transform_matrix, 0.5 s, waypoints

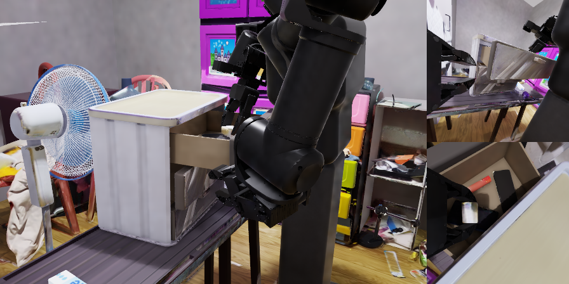R 208 97 263, 20 32 -93, 84 -54 0, 57. L 85 374 223, 83 -50 -26, -35 -9 -93, 34. Camera -286 998 540, 50 -82 -29, -85 -52 0
right matrix: 0.503 0.841 0.201 0.208 0.780 -0.541 0.315 0.097 0.374 -0.002 -0.927 0.263; gripper: 0.057
left matrix: -0.439 -0.349 0.828 0.085 -0.864 -0.091 -0.496 0.374 0.248 -0.933 -0.261 0.223; gripper: 0.034

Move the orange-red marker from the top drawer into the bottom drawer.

right matrix: 0.497 0.843 0.206 0.210 0.781 -0.538 0.316 0.096 0.377 0.004 -0.926 0.263; gripper: 0.068
left matrix: -0.844 -0.070 0.531 0.032 -0.533 0.009 -0.846 0.353 0.054 -0.998 -0.045 0.217
